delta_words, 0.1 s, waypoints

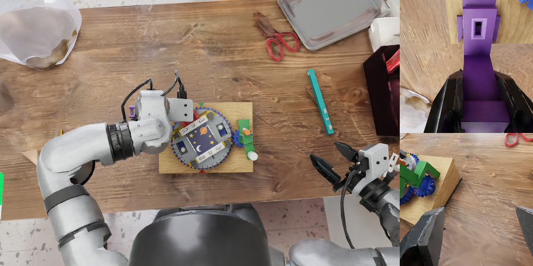R 272 595 107, -50 45 74, 86 25 43, 65. L -120 635 208, -20 95 25, 1 26 -97, 26. Camera 737, 0 97 24, 100 0 0

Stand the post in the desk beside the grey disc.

R left 1 down 1 tipaway 0 open 1 L right 7 up 1 away 1 cw 1 close 26
